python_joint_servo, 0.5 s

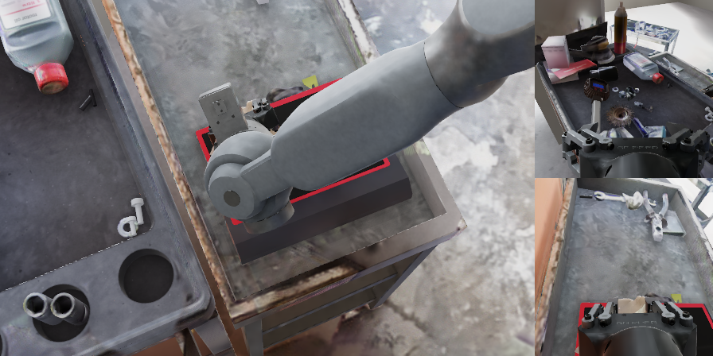R joints -162 -84 77 94 132 14 62, 517 -20 -117, 63 -7 -77, 15 -97 21, 36. L joints 143 -53 -112 -121 -53 35 52, 291 455 174, 73 -33 -59, -38 -92 5, 102. Camera 79 25 865, 31 -6 -95, -18 -98 0
right.servo_j([-2.820, -1.465, 1.337, 1.638, 2.307, 0.236, 1.081])
right.gripper.move(0.036)
left.servo_j([2.501, -0.932, -1.957, -2.119, -0.929, 0.604, 0.915])
left.gripper.move(0.102)

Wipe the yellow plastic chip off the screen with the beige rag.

right.servo_j([-2.839, -1.462, 1.373, 1.523, 2.361, 0.131, 0.978])
right.gripper.move(0.000)
